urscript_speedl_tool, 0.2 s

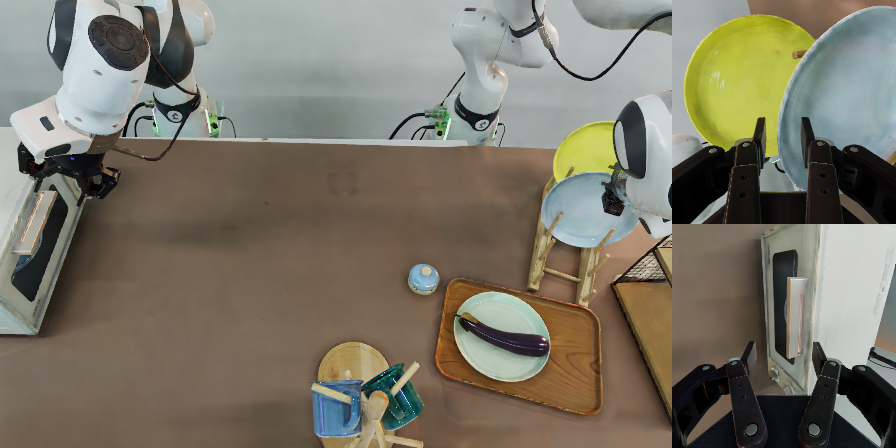R -421 637 507, -53 85 -1, -85 -53 -2, 60. L 577 676 626, 26 67 69, -24 74 -63, 30. Camera 890, 4 81 59, 100 -6 0

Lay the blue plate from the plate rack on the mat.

speedl(in_tool([0.000, 0.000, 0.000, 0.00, 0.00, 0.00]), a=5) # right
rq_move(83) # right
speedl(in_tool([-0.002, 0.003, -0.001, -0.02, -0.01, 0.00]), a=5) # left
rq_move(254) # left
